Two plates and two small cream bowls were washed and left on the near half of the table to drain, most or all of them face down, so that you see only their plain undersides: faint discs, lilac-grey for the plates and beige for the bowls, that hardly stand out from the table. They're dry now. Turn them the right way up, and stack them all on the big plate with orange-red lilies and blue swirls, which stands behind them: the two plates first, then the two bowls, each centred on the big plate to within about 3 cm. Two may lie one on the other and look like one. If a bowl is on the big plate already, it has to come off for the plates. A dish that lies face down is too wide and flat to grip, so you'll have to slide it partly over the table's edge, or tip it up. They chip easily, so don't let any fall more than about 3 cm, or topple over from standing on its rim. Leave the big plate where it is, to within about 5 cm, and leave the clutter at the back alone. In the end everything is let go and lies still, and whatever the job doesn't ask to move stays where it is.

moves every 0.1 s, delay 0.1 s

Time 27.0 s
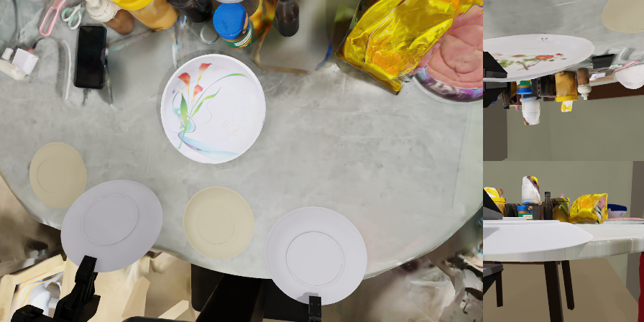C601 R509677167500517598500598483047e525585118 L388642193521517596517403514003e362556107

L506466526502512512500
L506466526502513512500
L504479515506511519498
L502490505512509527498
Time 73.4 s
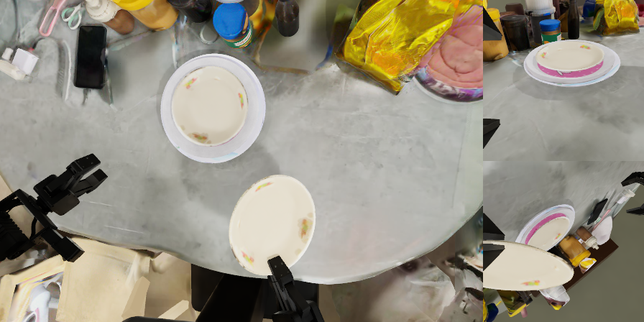C601 R488639200457526587551428547004e561559127 L395647244557557559460582459080e338579141

R488502532501492489498e505513512
R488498528502493492498
R489499529501493492498
R488502532501491490498
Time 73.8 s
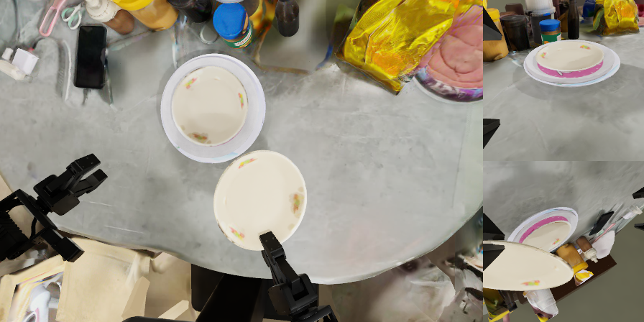C601 R484640211453533582535421551004e562564130 L395647244557557559460582459080e338579141

R490498529502493492498
R490499528502493491498
R487502532502491490498
R490500528503493493498
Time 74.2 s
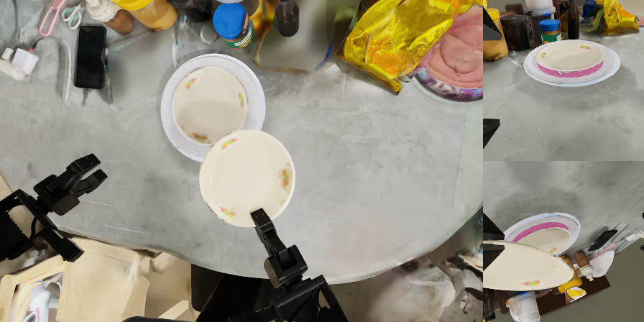C601 R478643223448540575514417554004e562572135 L395647244557557559460582459080e338579141

R491501529503493492498
R489507531501491489498
R491502528502493492498e501519524
R491502528503493492498e502518527
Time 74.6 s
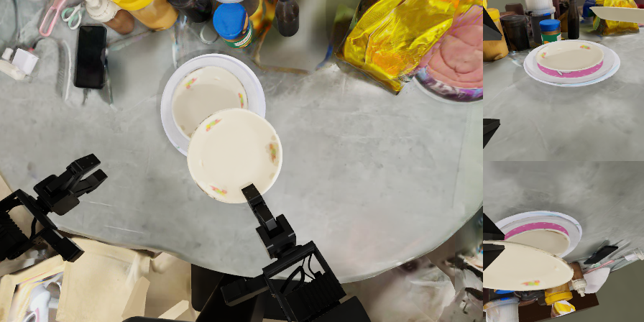C601 R475645233446545571500415553004e561579142 L395647244557557559460582459080e338579141

R489508530503490489498
R492504527503492492498
R491503528503492493498
R488507531502490490498
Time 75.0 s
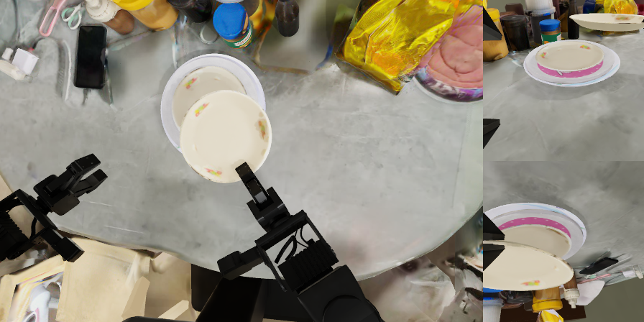C601 R471648243444550566483415550004e560587152 L395647244557557559460582459080e338579141

R492504527503492492498
R491505527503492494498
R489512528502491492498
R493506523503495494498
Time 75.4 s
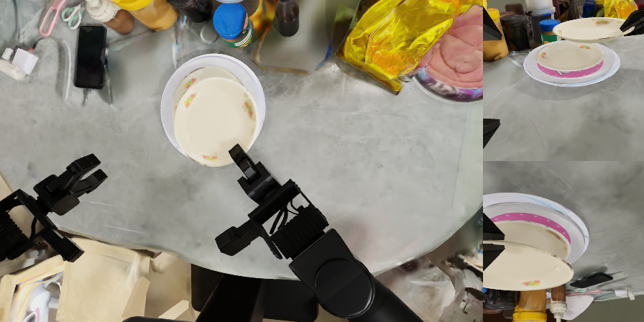C601 R467652252442556559466417545004e558593162 L395647244557557559460582459080e338579141

R493508517502497497498
R492516512500497498498
R493515513501498498498
R496507508
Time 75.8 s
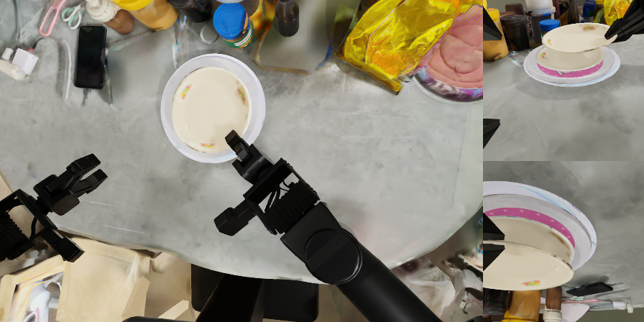C601 R464657259441557557460418541004e554598169 L395647244557557559460582459080e338579141

R497506504e498502508
R497509503e498502508
R497509503
R497507504
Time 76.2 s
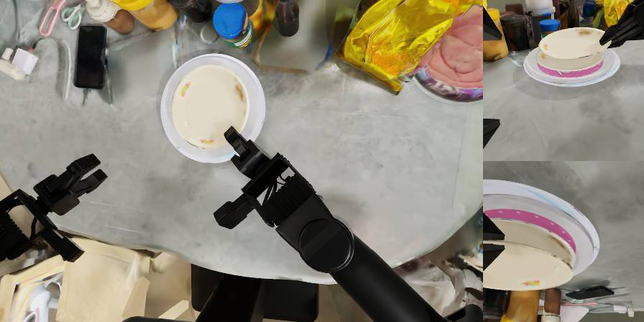C601 R462661261441557557460418540004e552599172 L395647244557557559460582459080e338579141

R497505503
R498505502
R498505502
R498505502
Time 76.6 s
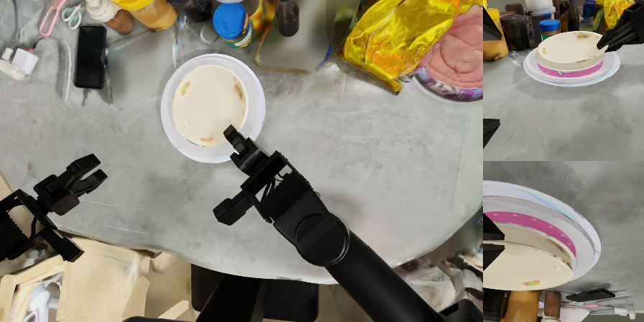C601 R461663262441557557460418541004e550600173 L395647244557557559460582459080e338579141

R498504502
R499502501
hold
hold
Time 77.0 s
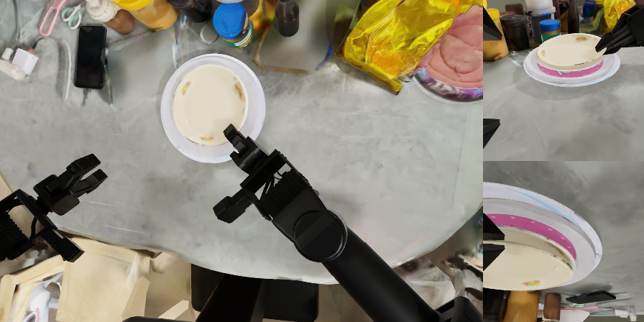C601 R461665262441557558460418541004e549601173 L395647244557557559460582459080e338579141

hold
R499500501500500499514
R500501501500500499506
R501500499500500500506
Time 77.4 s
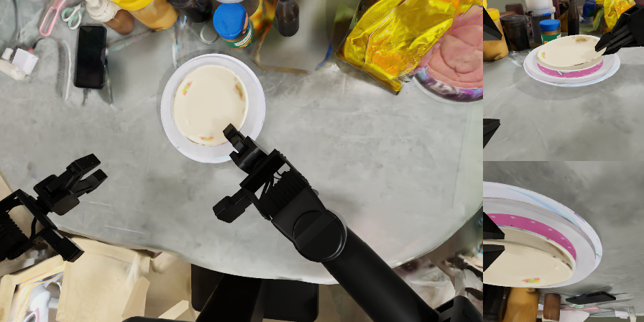C601 R461665262442557557459418540008e549601174 L395647244557557559460582459080e338579141

R502499498
R505499495499500500505
R507499493
R511498489500500500508
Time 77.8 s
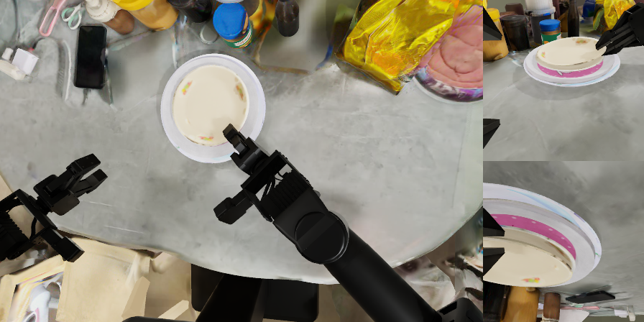C601 R462664262441557557459418540013e551600173 L395647244557557559460582459080e338579141

R512497486500500500506
R516496484
R517494482
R520489479499500499508
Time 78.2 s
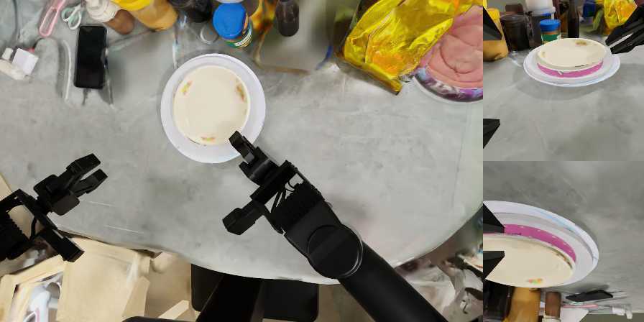C601 R467662257441557558460418540019e556595169 L395647244557557559460582459080e338579141

R522484476499500499508
R525475474499500499540
R526469472499500499540
R526466471500500500540
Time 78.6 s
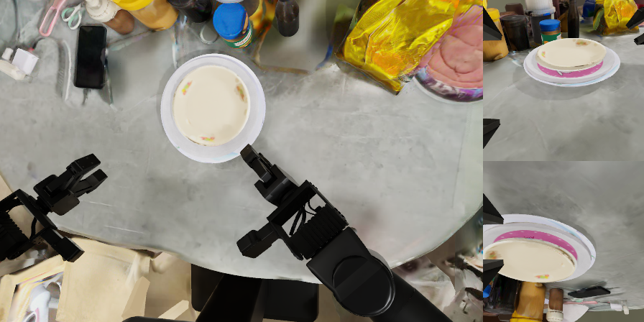C601 R476653248441557558460418540047e566583165 L395647244557557559460582459080e338579141

R526466469499500500524e536434511
R515482479498499499513e522457513
R503498489498498498500
R500502497
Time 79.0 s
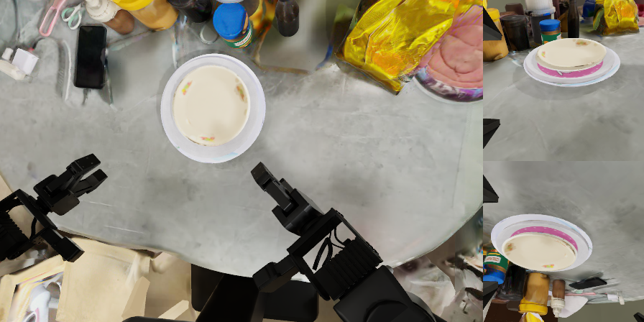C601 R484642240441557558460418540080e577565167 L395647244557557559460582459080e338579141

hold
hold
hold
hold
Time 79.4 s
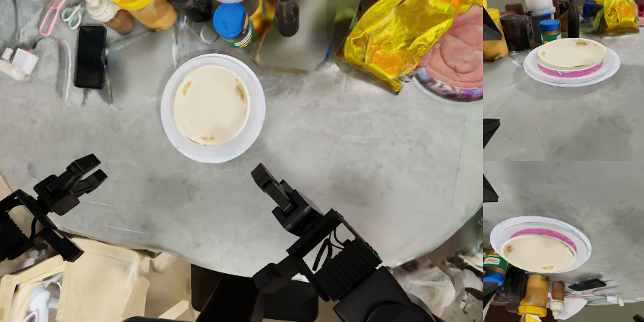C601 R484642240441557557459418541080e577565167 L395647244557557559460582459080e338579141

hold
hold
hold
hold
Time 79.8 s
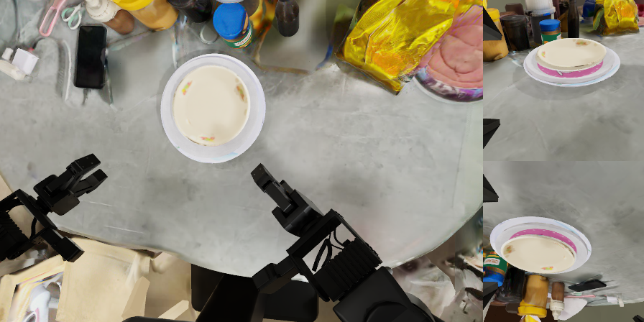C601 R484642239442558557459418541080e577565167 L395647244557557559460582459080e338579141

hold
hold
hold
hold
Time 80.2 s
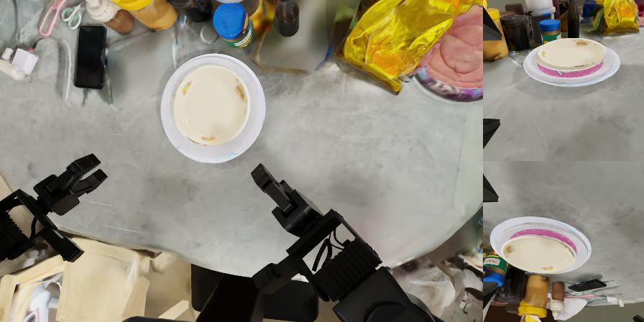C601 R484642239442558557459418541080e577565167 L395647244557557559460582459080e338579141

hold
hold
hold
hold
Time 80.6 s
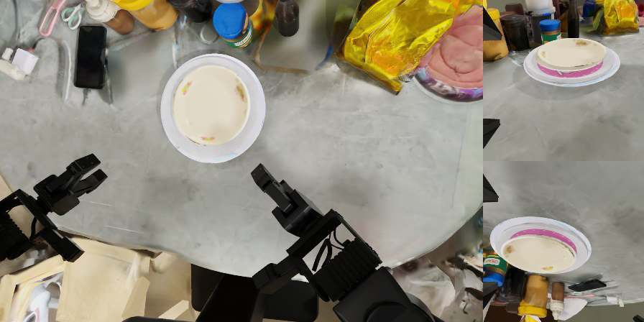C601 R484642239442558557459418541080e577565167 L395647244557557559460582459080e338579141

done
